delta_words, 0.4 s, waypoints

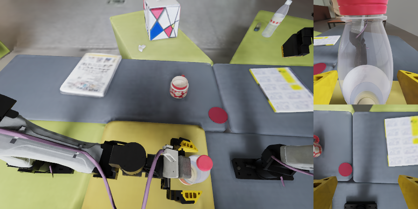R 436 255 344, 1 89 45, 100 0 -2, 94. L 100 397 48, 99 12 -6, -7 0 -100, 94. Camera 573, -1 84 55, 100 1 0

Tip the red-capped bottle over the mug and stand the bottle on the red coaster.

L tipaway 0 close 60
